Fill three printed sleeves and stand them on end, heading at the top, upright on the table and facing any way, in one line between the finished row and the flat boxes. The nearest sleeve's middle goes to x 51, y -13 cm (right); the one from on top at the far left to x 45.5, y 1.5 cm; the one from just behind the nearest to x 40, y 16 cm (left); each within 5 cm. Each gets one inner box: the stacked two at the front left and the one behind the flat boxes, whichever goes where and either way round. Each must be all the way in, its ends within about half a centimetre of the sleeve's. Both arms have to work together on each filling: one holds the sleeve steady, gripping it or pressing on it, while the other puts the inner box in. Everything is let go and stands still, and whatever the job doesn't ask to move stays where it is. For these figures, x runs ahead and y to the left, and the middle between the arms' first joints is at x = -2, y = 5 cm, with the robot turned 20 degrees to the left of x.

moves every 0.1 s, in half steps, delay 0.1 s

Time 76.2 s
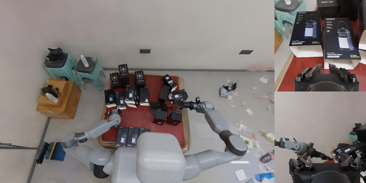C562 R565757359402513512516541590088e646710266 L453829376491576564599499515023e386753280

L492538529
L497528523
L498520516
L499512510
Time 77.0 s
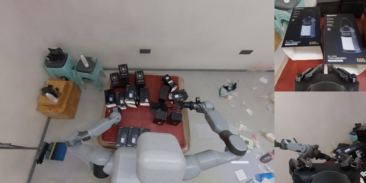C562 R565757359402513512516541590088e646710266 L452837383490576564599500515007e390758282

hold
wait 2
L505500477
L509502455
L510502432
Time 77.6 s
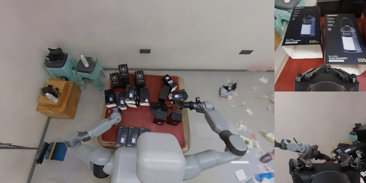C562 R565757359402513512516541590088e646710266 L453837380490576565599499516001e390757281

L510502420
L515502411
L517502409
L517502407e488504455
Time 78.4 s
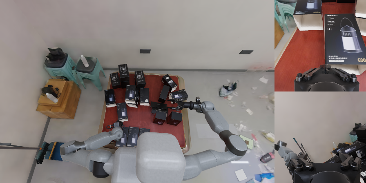C562 R565757359402513512516541590088e646710266 L458836348490576564599500516001e384755267

L509402491527514505500
L511378507541520503500
L513374508544524501500e463442460
L515388508541528503500e467442462
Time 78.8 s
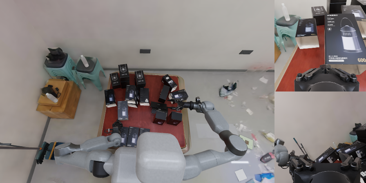C562 R565757359402513512516541590088e646710266 L460815348497558581600500504001e378747263

L516394516541530507500
L521412522538532513500
L527428525534534518500
R474502503 L532444532531536522500
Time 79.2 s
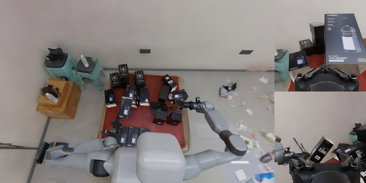C562 R565757359402513512516541590088e646710266 L465794352515531594598509481001e373736259

R450504506 L531456539531536526500
R428506505 L531460541534534528500
R422508506 L531462542534532528500
R420510504 L533462542535530526500
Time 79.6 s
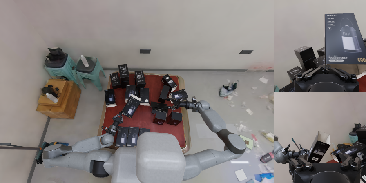C562 R554758362402513513517541590089e645710269 L475783360540511591584536459001e372732260

R418510502 L532460544537528524500
R422510502 L531462542535526520500
R424508501 L527464541534522518500
R442506503 L520472532526516513500e511528505
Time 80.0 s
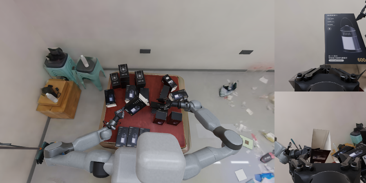C562 R540759363402513513517541590089e643711274 L482775367555497583569557456001e373734262

R458504499 L513482525519510508500e508526501
R480504498 L506488513510506503500
R492502497 L503498506
L500498504
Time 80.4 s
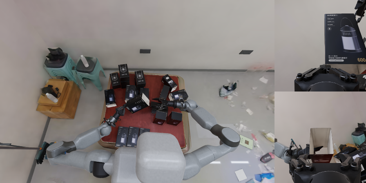C562 R533760363402513512516541590089e642711278 L485772370562491578563566458001e374738263

hold
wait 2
R481502494
R465504490
R450504490
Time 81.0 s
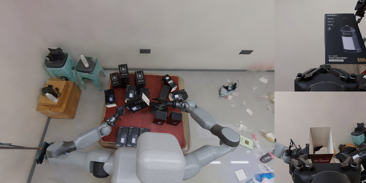C562 R531761363402513512517541590089e642711278 L485772371562491578563566458001e374738263

R447506498
R448506502
R452506504
R464504504
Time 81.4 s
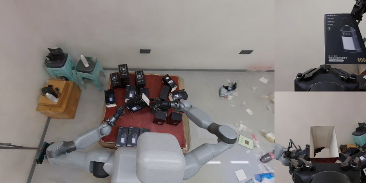C562 R521762364402513512517541590089e640712282 L485772371562491578563566458001e374738263

R474504503
R486502504
R494502501
R500502502500500500460
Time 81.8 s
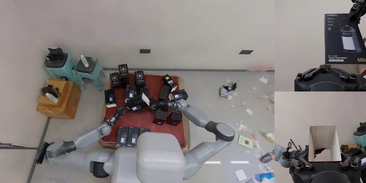C562 R517762364401513512516541590089e638713285 L485772371562491578563566458001e374738263

R500500502500500500460
R500500502500500502460
R500500500500500502460
R500500500500500500460
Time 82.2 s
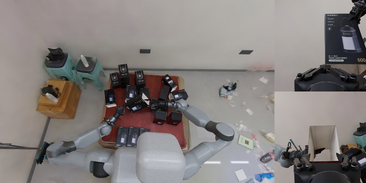C562 R517763364401512512516541590074e638713286 L485772371562491578563566458001e374738263

R500498500500500500460
hold
L500500498502500500525
L500500498502500500525
L500502500500500500519
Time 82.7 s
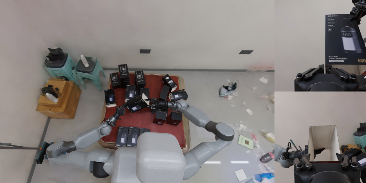C562 R516763364401512512516541590074e638713286 L485771371562490578563566459013e374738263

L498502500500500502505
hold
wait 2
L481508474
L461512448
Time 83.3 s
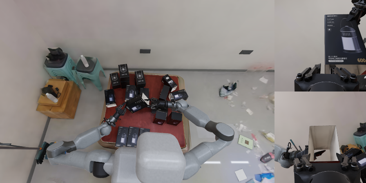C562 R516763364401512512516541590074e638713286 L484771370562490578563567459025e374737263

R502502500 L450522434496502500500
R502504498501500496490 L447524432494504499500
R507520489507502479490 L474530455484516500508
R511536478512502464490 L507532477472528501508
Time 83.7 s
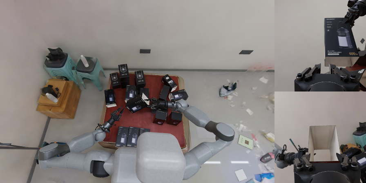C562 R517764364402516512518540590074e638712285 L475775358565492576561565454026e370725259

R516540470517498456490 L518522498470530504513
R518546468518496449490 L523518505470532506509
R518544468515496446490 L527518507470532506513
R516544464515492446490 L526518511471532508509
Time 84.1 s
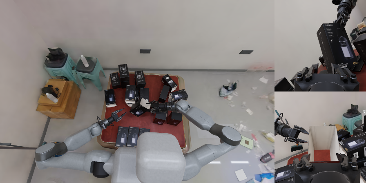C562 R521776359414548515528522593074e641706280 L480782355581511557545551427040e369720259

R514544464514488448490 L527518509471530512513
R512548464510486446490 L526516513471528514510
R510566471507488459490 L529518510472528516514e523568538
R507582475505490473490 L528518513474526515510e530574547
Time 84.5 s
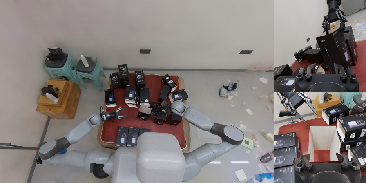C562 R526787352437576515527503596074e640700282 L486788354590531532520534408055e372728265

R513594478498496486490 L528516513476524517513
R508588483e487508524 L528518515478524519509
R507570493e489504522 L530518512480524521513
R505550493 L529522510481524525510
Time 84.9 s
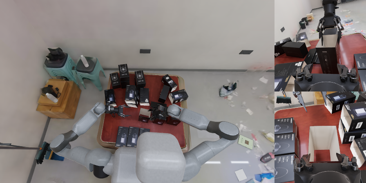C562 R528805349443581514524500597074e637701287 L493793355587550503495515401072e380742280

R501526496500498500516 L529520508483522524513
R502516498500498500516 L531520508487520524509
R502508500500500500513 L531524504490514519509
R500506498 L532524502494510515505
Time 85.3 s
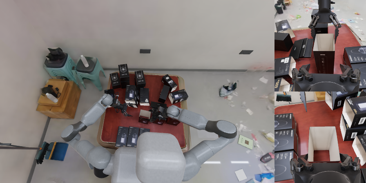C562 R528807349443581514524500597087e636702288 L498797355577562487480504402085e389746293

R500504498e495490507 L528528497495506509500
R500504496e495488507 L530524496498504502500
R512486499 L526528495
R524468499 L527526493
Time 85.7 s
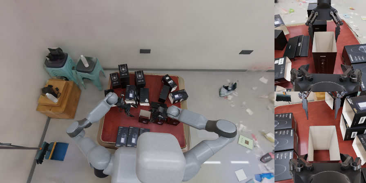C562 R528807349443581514524500597088e636700288 L504802355573566482476500403088e395748300

R532452502 L517518494
R534444502502500498500 L506506497
R542422511512490497500
R549404522522482495500
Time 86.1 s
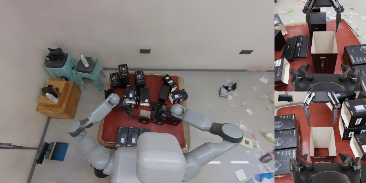C562 R534798348444582513521499598088e639697281 L507805354573566482475500403088e397750300

R557404541531476492500
R561412551539468489500
R563442569546462484500
R564468581552456480500 Le497488504
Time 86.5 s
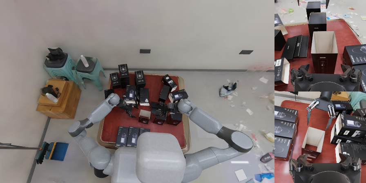C562 R545780356445581521498474596088e643693271 L507805354573566482476500403088e397750300

R564492579551454472500 Le497488504
R562502579550456468500
R553518574549462460500
R549530569546468452500
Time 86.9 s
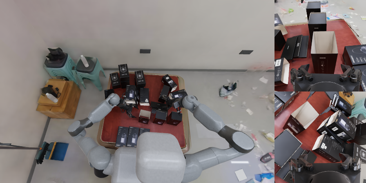C562 R558778373454581536459445572088e642692272 L507805354573566482476500403088e396749301

R533550554537472443500
R526566549533478438500
R515580538520478431500
R514590535507482427500
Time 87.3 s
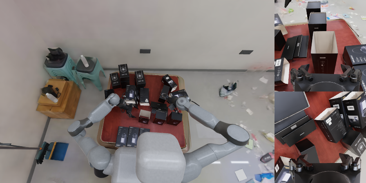C562 R568787387483582554425453547088e636687282 L507805354573566482476500403088e396749301

R509588537495482430500
R508588535486482435500
R503576528489488459500e410520592
R494570513494494481500e452538554
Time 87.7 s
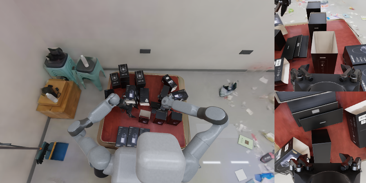C562 R572803395516584552408493539088e617683305 L507805354573566482476500403088e396748301

R500550498495498495500
R498528496
R502508502 Le497490504
R502504502 Le497490504
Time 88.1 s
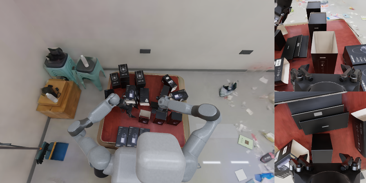C562 R571811395519584550407499537088e612687311 L507805354573566482476500403088e396748301

hold
hold
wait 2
R505518507 L513514494
R510534515500502498500 L525528489500498500500
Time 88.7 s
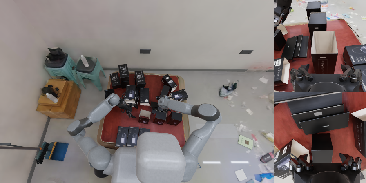C562 R572811396519584550407499537088e612688312 L507805354573566482476500403088e396748301

R514546518 L536538481
R511548521 L538536481
R513548523 L539532487
R513548523 L535532492
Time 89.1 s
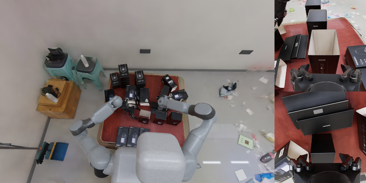C562 R574819401520584550407499538088e609693315 L513812352573566483477500403088e399751302

R511542521 L527524493
R508538519 L520518496
R504526514 L510510499
R503514506 L506506497
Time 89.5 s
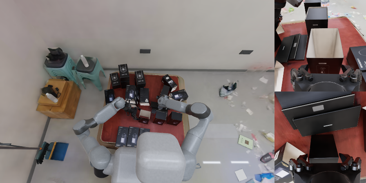C562 R575827405520584550407499538088e607698317 L518816351573566483477500403088e402753303

R500506502500498500460 L504502498498500500460
R500502502500500500460 L504502498498500500460
R502502500500500500460 L504500498500502500460
R504502498500500500460 L504502498500502500460
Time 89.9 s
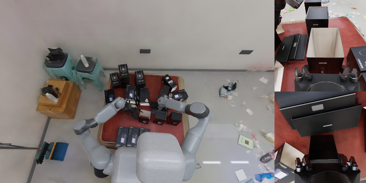C562 R575828406520584550407499537067e606699318 L518817351573566482477500403074e402754303

R502502498500500500460 L503502496500500500460
R502502498500500500460 L501500496500500500460
L501500496
hold
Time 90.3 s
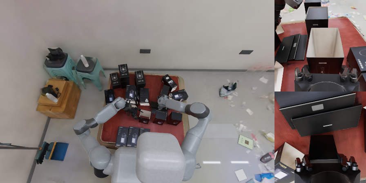C562 R575828406519584550407499537067e606699318 L519817351573566483477500403074e403754303

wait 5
R502486500
R502472502
R503434506
R501404512
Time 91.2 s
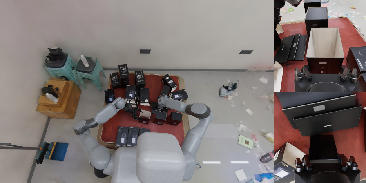C562 R576826404520585549407500537067e607697317 L519817351573566482477500403074e403754303

R498374514
R495362509504502503490
R485364496509506521490
R480374484512510535490
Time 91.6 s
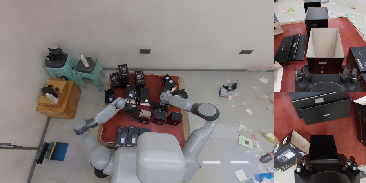C562 R575804404518585550408497538067e613686309 L519817351573566482477500403074e403754303

R479388464508518549490
R472396453506520562490
R471400447496522565490e593532386
R473404445488524566490e574538398
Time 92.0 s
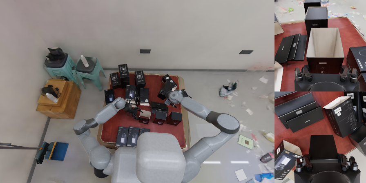C562 R568784395492586550420464548067e630683291 L519817351573566482477500403074e403754303

R468404450483524562490
R467410446479524557490
R459416445479524555490
R454422441478526553490
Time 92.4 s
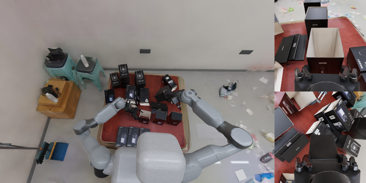C562 R560767381462583540451445568067e641689274 L519817351573566482477500403074e403754303

R450434436478526553490
R443440432481526555490
R439448429479526557490
R436452425479526559490
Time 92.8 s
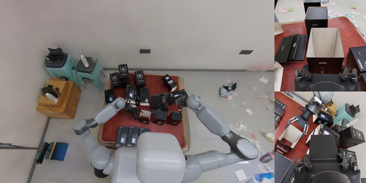C562 R548755367438569537489446583067e646697262 L519817351573566482477500403074e403754303

R439464427477520555490
R441472427474516554490
R452496439471510542490
R461520444470502532490
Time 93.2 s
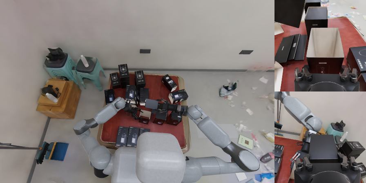C562 R534748352420548536520465591067e649705249 L519817351573566482477500403074e403754303

R473526461476498521490
R480528468479498513490
R488516483489498507490
R493506493494498503490
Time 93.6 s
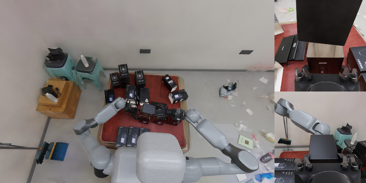C562 R529753344413541528523483596067e649707248 L519817351573566482477500403074e403754303

hold
hold
R500496504
R500496504
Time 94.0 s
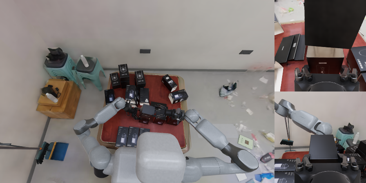C562 R528754343413541527523486596067e649707249 L519817351573566482477500403074e403754303

hold
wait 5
R498508500506502497490
R498520500508502497490
R497526492504500498490
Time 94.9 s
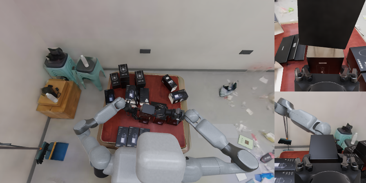C562 R528754344414541529523482596067e649707249 L519817351573566482477500403074e403754303

R499526494
R501520494502500500490
R503520492
R506514487
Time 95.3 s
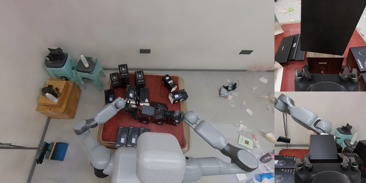C562 R528758344414541529523480595067e649707248 L519817351573566482477500403074e403754303

R510506483
R512504482
R512502484
R507508491498502500490
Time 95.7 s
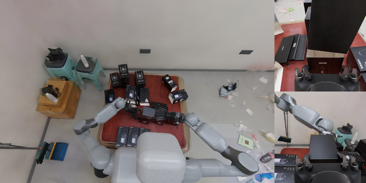C562 R530759340414541529523480595067e649709244 L519817351573566482477500403074e403754303

R502516500
R499520504494502497490
R497522506491500495490
R493520509491500495490
